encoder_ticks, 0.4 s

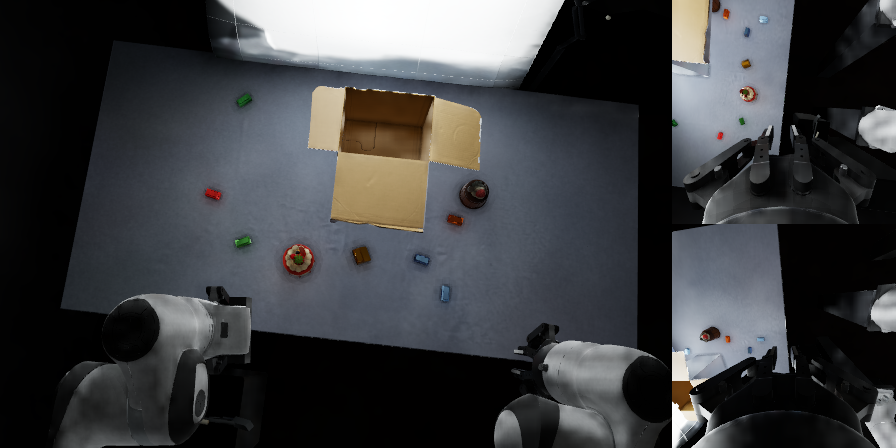R joints 2 -29 -4 -151 8 125 43, 395 -240 281, 7 14 -99, -100 8 -6, 23. L joints -2 -29 5 -150 -9 124 47, 394 241 285, 7 -17 -98, -99 -11 -5, 28. Camera 366 62 1308, 21 3 -98, 11 -99 0
2066,1720,2000,334,2137,3472,2538,23,2028,1718,2103,341,1944,3460,2581,28

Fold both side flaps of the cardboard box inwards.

2108,1913,1933,431,2304,3568,2439,0,1984,1904,2162,436,1779,3554,2670,0
